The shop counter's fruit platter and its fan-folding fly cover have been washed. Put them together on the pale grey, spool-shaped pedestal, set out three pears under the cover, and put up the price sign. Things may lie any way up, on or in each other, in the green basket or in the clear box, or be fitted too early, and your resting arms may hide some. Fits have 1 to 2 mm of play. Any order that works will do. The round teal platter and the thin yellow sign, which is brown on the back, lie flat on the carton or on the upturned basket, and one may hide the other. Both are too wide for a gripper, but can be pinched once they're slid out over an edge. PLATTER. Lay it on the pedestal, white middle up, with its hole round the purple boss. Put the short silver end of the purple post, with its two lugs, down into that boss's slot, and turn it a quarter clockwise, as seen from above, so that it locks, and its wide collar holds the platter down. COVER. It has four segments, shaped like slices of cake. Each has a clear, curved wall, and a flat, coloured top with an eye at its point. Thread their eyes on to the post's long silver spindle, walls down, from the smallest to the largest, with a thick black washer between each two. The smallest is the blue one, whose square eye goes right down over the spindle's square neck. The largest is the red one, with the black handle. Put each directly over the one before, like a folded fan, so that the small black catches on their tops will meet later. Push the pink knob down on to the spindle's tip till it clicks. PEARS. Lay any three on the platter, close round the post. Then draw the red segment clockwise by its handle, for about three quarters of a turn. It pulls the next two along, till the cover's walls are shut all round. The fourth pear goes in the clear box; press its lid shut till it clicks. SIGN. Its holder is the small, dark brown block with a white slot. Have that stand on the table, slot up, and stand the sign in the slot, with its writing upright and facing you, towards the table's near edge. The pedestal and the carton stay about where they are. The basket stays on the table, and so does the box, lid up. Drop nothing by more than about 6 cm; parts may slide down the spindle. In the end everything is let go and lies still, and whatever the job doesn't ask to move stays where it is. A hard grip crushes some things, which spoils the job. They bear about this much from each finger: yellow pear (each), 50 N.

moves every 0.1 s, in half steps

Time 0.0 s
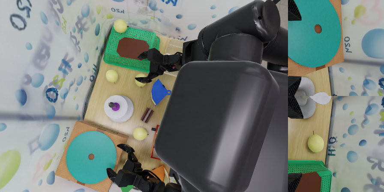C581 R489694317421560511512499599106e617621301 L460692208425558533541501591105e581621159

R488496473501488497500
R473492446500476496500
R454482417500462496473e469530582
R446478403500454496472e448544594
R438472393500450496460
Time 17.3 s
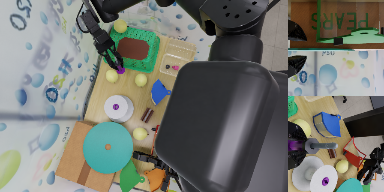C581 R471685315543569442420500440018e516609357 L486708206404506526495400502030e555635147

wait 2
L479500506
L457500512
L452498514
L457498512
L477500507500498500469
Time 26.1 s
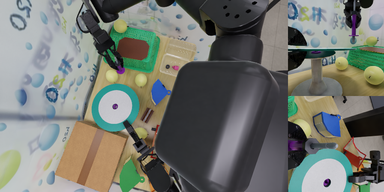C581 R471685315543569442420500440018e516609357 L476700247443517580510599486011e549634142

L500512500498500501527
L500522500498500501527
L498528501500500500529
L498532501500500500517
L498522501500500500509
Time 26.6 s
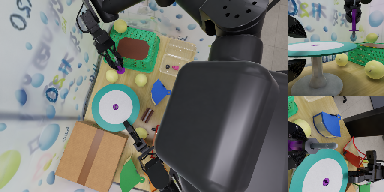C581 R471685315543569442420500440018e516609357 L476705247443517580510598486044e549636145

L501508502
hold
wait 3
R495494476 L508500486
R493488453 L517502472
R489484421 L531506452
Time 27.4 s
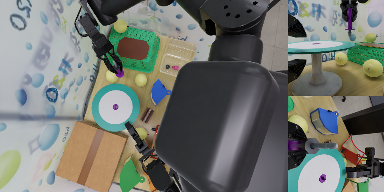C581 R470684308543569442419500441018e515608357 L479706244443517581509599486046e548634142

R486486401 L540504440497502499500
R485490386498500501490 L536508454487526488500
R484494389 L526508473477546479500
R487500392 L510502481468552489516
R485502392 L510502488464554494516
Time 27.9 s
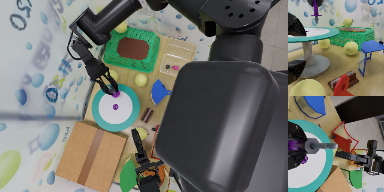C581 R465683280542569441419500442018e509609352 L488709235475539589513592463054e535624129

R488506404 L511504489460550500522
R489508414500500500490 L505506490459548509515
R495516453e488522474 L510508492457546512518
R501522485e501524485 L508510493455542517512
R502518499 L509510495453538522516
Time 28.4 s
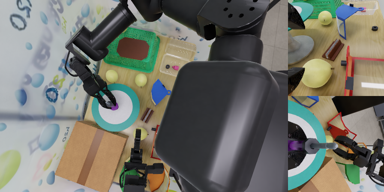C581 R463686267542570441419499442018e504613345 L491713232503570571487571431078e519619125

R502506499 L509512496453536524511
L511512500454532526510
L508516499454530530506
L511520502454528532500
L511524502455526534500
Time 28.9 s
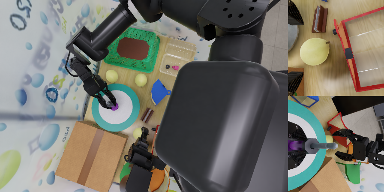C581 R463686267542569441419500442018e504613345 L494720227493596526449519416092e515632136

L513522506467520525500
L513522506475514518500
L504516499486506509500
L506504504
hold
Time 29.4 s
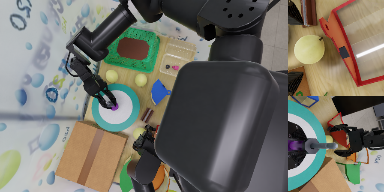C581 R463686267542569441419500442018e505613345 L496724228484598513441501419092e517640144

L497500497
L497500497
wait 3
R502504499
R504508500
R504510500
R503510501
R501512502
R500512500
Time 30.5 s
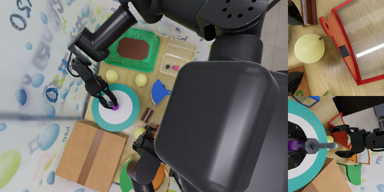C581 R464688267542569441419499442018e505614345 L495724228484598512441500419092e517640144

R502510499
R502510499
R500512500
R502512499
R502510499
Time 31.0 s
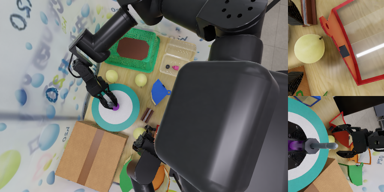C581 R464691267542569441419499442018e505615343 L495724228484598512441500419092e517640144

R502510499
R500512500
R501512502
R503514501
R502516499
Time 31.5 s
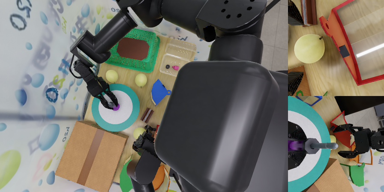C581 R464694267542569441419499442018e504617342 L495724228484598512441500419092e517640144

R502512499
R500512500
R500514500
R502510499
R502510499
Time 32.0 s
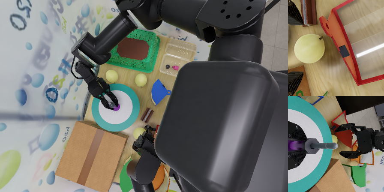C581 R464696267542569441419499442018e504618341 L495724228484598512441500419092e517640144

R500514500
R500512500
R500500500500500500490
hold
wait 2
R500502500500512500490
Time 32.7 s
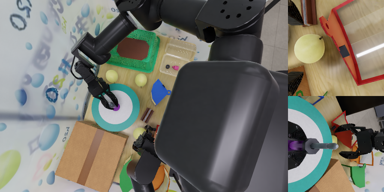C581 R464696267541569440418499442018e505618341 L495724228484598512441500419092e517640144

R497502499500524500490
R499502498500538500490
R499502498500550500490
R502500499500552500490
R503500501500552500490
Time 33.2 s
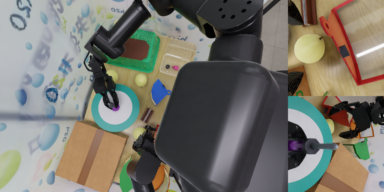C581 R462696266515569429402499479018e518616354 L495724228484598512441500419092e517640144

R503502501500552500490
R503502501500552500490
R503500501500552500490e565508525
R503500501502552499490e562512517
R501500502500554500490
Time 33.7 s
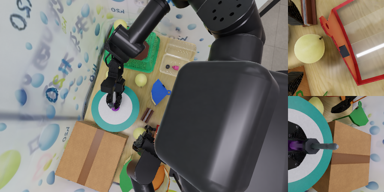C581 R462696266482569430403499524018e532616361 L495724228484598512441500419092e517640144

R503500501500552500490
R503502501500552500490
R503502501500552500490
R503500501499548498490
R503500501499544498490
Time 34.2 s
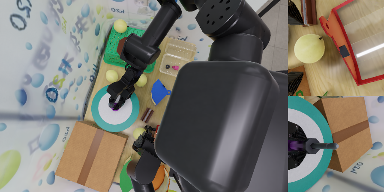C581 R461696266449569448429499570018e542620361 L495724228484598512441500419092e517640144

R503502501500534500490
R503502501500526500490e522528483
R502502499500518500490e518524485
R502502499499514498490
R503502501499508498490
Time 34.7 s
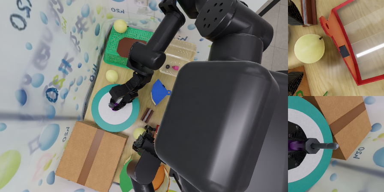C581 R461696267440569460444499583018e546626358 L495724228484598512441500419092e517640144

hold
hold
hold
R502502499500500500523
R502502499500500500523
R500500500500500500519
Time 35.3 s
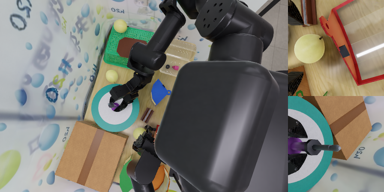C581 R461696266440569460444499583035e546626358 L495724228484598512441500419092e517640144

R498500501500500500507
hold
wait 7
L496520501
L493542503
L495548504
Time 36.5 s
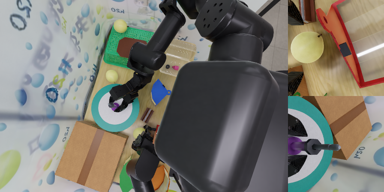C581 R461696267440569460444499583039e546626358 L494729228483598512442500419092e517641145

L498544505
L500538504
L502534506
L500532506
L500532506
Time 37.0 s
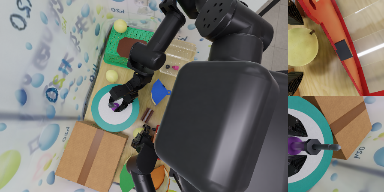C581 R461696267440569460444499583039e546626358 L492738229483598512442500419092e516643148

L501518504500500500494
L505506502500500500494
L503502503500500500488
L505502502500502500488
L505502502500502500488
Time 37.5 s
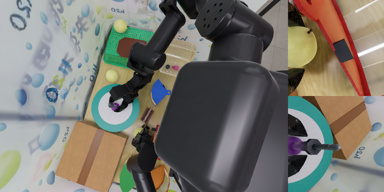C581 R461696267440569460444499583039e546626358 L492740229483598512442500419079e516643149

L505500502500500500488
L503500501500500500488
L502500499500500500488
L502500499500500500494
L500500500500500500494
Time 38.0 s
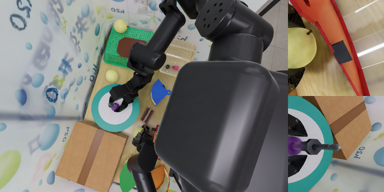C581 R461696267440569460444499583039e547626358 L493740229483598512442500419077e517643149

L500500500500500500494
L500500500500500500504
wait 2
R509488507 L500486500
R520476514 L502470499
R531464525503498501500 L498446501
R537460529502496499500 L494430502
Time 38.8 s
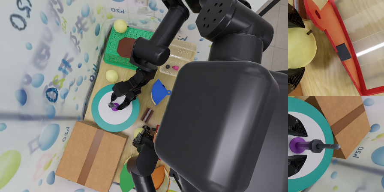C581 R465691270440569459443499582039e548621362 L494732229483598511442499419077e516642147

R515484541514476497500 L490402508
R492510552526458496500 L486382509503498503500
R470514567532454499512 L477378519508496504500
R470514567533450496512 L474382521508494504500
R468512568533450496520 L459384533507492506500
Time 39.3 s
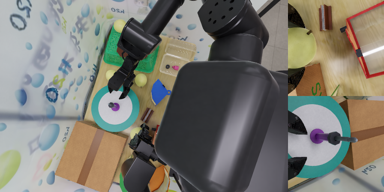C581 R464694283461581457415486550050e542611366 L490703232482598513445501417077e512640146

R469512565533450496514 L447384541508490505500
R473520566532448494519 L434392557510488505500
R473524564532448494514 L421400564508486505500
R473534566532450494520e456494491 L412432578501486502500e364480566
R473542564532448494514e456500485 L405464583494488500500e339452571
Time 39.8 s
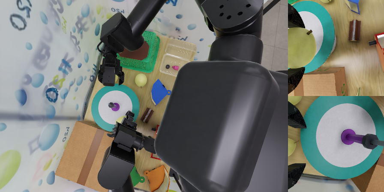C581 R457700300485594470401483498077e530607365 L474682248481597514455504411077e494641159

R475554565532448494516 L422502559490496502500
R475560565532448494510 L447528541492498501500
R476574567532448494506 L476546522
R476586567532448494500 L485548512e474480504
R484576555528460494500 L495554504e474478495
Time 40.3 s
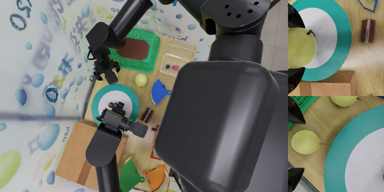C581 R451716315497600492413494452089e517608358 L465689256481598510457502410077e481637168

R488560541519472495500 L490556497
R493532522509486496500 L497546497
R499510509 L501534497
L502518499
L502506499e491494504
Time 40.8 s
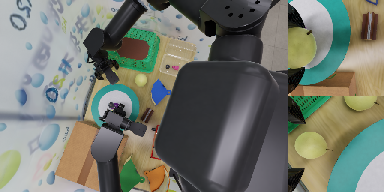C581 R450723320500600500419500441089e511610353 L464700255481598509457500410077e480637167

Le489492504
L496496501
L497496503
L499496503
L499496503
hold
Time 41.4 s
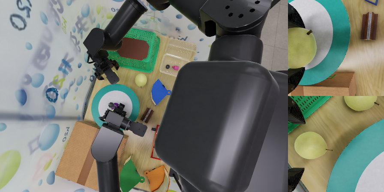C581 R450723320500600500419500441089e511610353 L464699255480598509457500410077e479636167

hold
hold
L497506499497500499500
L497514499
L499518496
L501518497
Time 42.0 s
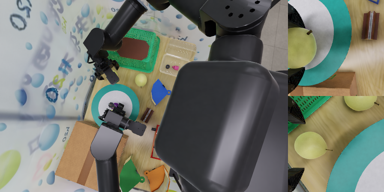C581 R450723320500600500419500441089e511610353 L463701256481598509457499410077e479636167

L503512497500502500514
L503506497500502500512e493494498
L501504497498500501509e493494498
L501502497
L501502497
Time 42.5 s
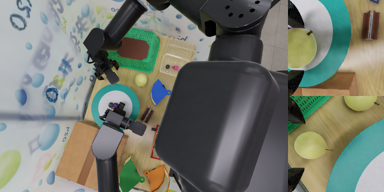C581 R450723320500600500419500441089e511610353 L463702256480598509457499410088e478635167

L500504496
L501504497
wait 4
L500482500
L500466500
L495438504
L495422504
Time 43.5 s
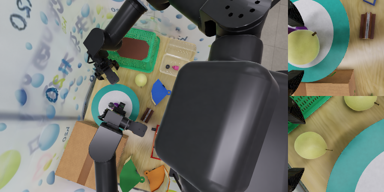C581 R450723320500600500419500441089e511610353 L464694255481598507457498410088e476633168

L501424521502502493500e459466515
L508432533503506484500e447458529
L507426542495504474494
L511418545489500466494
L488414543487486466488e443442570
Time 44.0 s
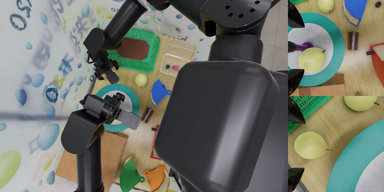C581 R450723320500600500419500441089e511610353 L469675263506600502456505410082e465625179

L469416531482474468488e436414556
L458432518483472483488
L458446514489476493488
L479470508494488496488e482462509
L491488504498496501488e490478502
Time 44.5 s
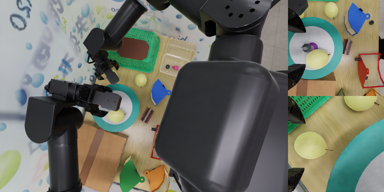C581 R450723320500600500419500441089e511610353 L462662267520598494474500403064e456611187

L499500503500500500488
L501500502502500499488
L501498502500500500488
L500498500500500500488
L500498500500500500491
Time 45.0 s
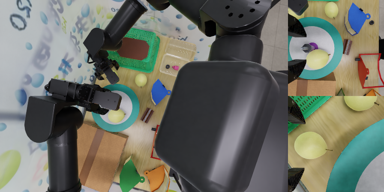C581 R450723320500600500419500441089e511610353 L462662267520598494474500403047e456611187

L500498500500500500495
hold
hold
hold
L500516500
L500532500
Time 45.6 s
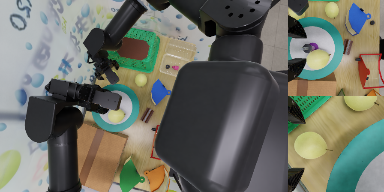C581 R450723320500600500419500441089e511610353 L462664267519598495474500403042e456611187

L502560499500498500500e497494493
L501576497499496498500e497492493
L495570491
L498560494
L502542499
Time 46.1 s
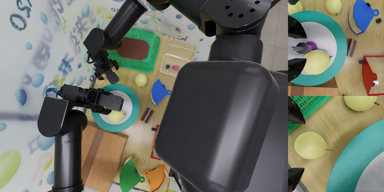C581 R450723320500600500419500441089e511610353 L461678267520598495476500403042e456612186

L504528499e492482501
L503512501502500499460e489476500
L494504496499500503460
L499502498500500500469
L502502499500500500476
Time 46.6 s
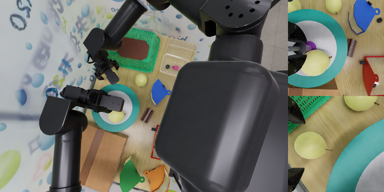C581 R450723320500600500419500441090e511610353 L462681267520598495476500403025e455609186

L500502500500500500476
L500502500500500500476
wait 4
L500480500
L500460500
L498448501
L497446503e483456496
L499446503e482448496
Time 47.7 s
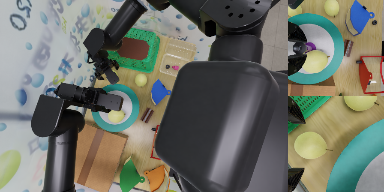C581 R450723320500600500419500441090e511610353 L462672267521598495476500403025e453604186

L496446500
L497448499
L498448501
L498466501e493464498
L498486501e493472498
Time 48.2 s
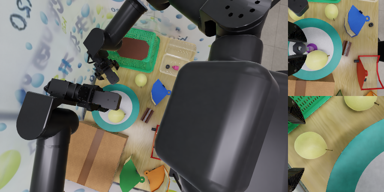C581 R450723320500600500419500441090e511610353 L462662267521598495476500403025e451596185

L497498497
hold
hold
hold
R502522499
R504542499
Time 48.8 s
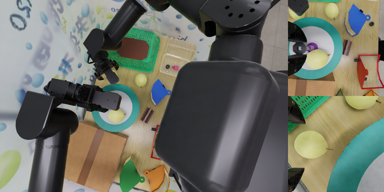C581 R449724320500600500419500441090e511610353 L462662267520598495476500403025e451595185

R509550496
R507548497
R504542499
R504538500
R504536500
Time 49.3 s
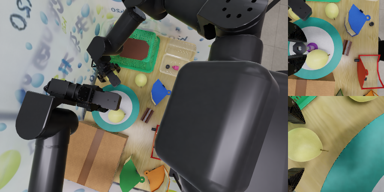C581 R450736319500600500419500441090e509616347 L462662267520598495476500403025e451595185

R504536500
R504522500500500500494
R504508500500500500494
R502502499500500500488
R502502499500500500488
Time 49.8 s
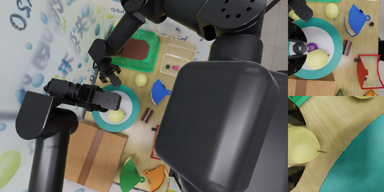C581 R450739319500600500419500441081e508618345 L462662267520598495476500403025e451595185

R502502499500500500488
R502502499500500500488
R502502499500500500488
R502502499500500500494
R500502500500500500494
